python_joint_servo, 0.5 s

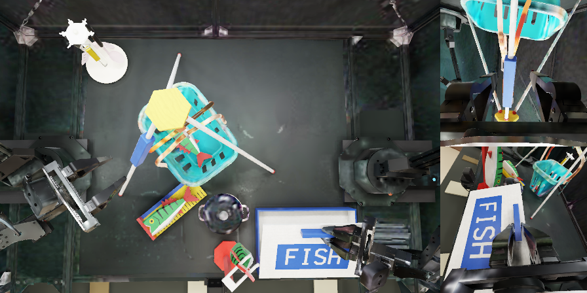R joints 86 -13 57 -60 76 102, -160 -282 150, 22 82 -54, 91 3 41, 14. L joints -55 -39 54 72 85 -109, 1 213 285, 55 -77 -32, 79 61 -10, 44. Camera -1 3 888, 9 -1 -100, 0 -100 1
right.servo_j([1.498, -0.230, 0.989, -1.045, 1.320, 1.782])
right.gripper.move(0.014)
left.servo_j([-0.956, -0.677, 0.943, 1.262, 1.477, -1.898])
left.gripper.move(0.044)

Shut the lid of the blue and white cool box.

right.servo_j([1.382, -0.287, 1.239, -1.194, 0.944, 2.168])
right.gripper.move(0.012)
